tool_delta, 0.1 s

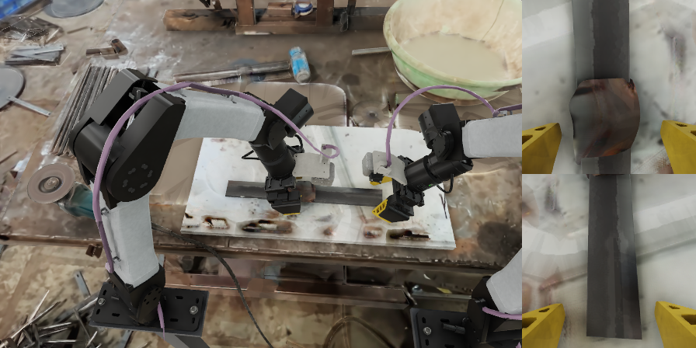R 199 671 405, -61 79 7, 11 -1 99, 69. L 31 667 423, 33 94 -4, -12 0 -99, 77. Camera 703, -5 82 58, 100 7 0

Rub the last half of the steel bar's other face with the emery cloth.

R500500500500500500496 L500500500500500500497
